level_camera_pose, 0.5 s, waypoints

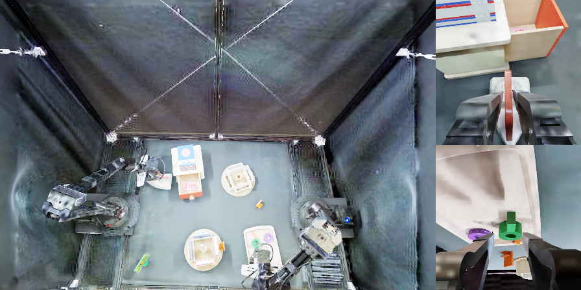R 199 1202 38, 7 77 64, -99 0 11, 30. L -267 1170 401, 64 76 -1, -1 0 -100, 10. Camera 1256, 2 90 44, 100 -2 0
R550801259507577564401500511030 L433792350564576499499500400010

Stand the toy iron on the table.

R549800260508577563401499514030 L434792350564576500499501400000
